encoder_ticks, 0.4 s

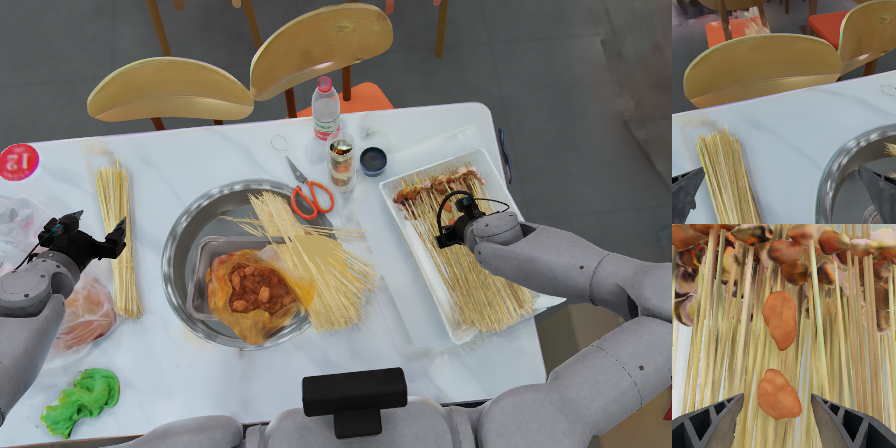R joints -3 -26 -38 -104 101 18 -25, 438 -267 73, 49 8 -87, 28 -96 7, 35. L joints 76 11 -44 -100 -88 1 -10, 457 430 233, 79 -20 -58, -25 -97 -2, 83. Camera 9 17 1285, 35 -2 -94, -10 -100 -1
2018,1754,1611,868,3197,2248,1760,35,2917,2174,1548,907,1044,2063,1937,83

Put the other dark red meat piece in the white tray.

2063,1814,1615,773,3205,2290,1711,37,2917,2174,1548,907,1044,2063,1937,83
